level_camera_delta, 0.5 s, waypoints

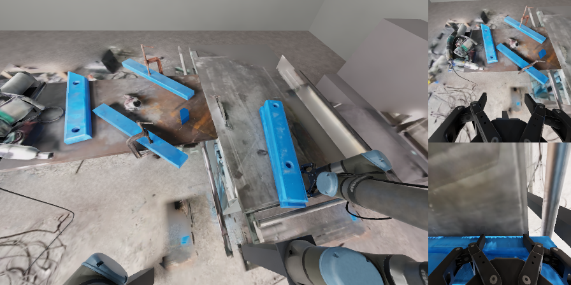R 484 693 233, -35 94 1, -1 0 -100, 88. L -460 273 141, -7 88 47, 98 -2 19, 88. Camera 705, 8 84 54, 100 -9 0

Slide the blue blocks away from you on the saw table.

R470500497500506500500
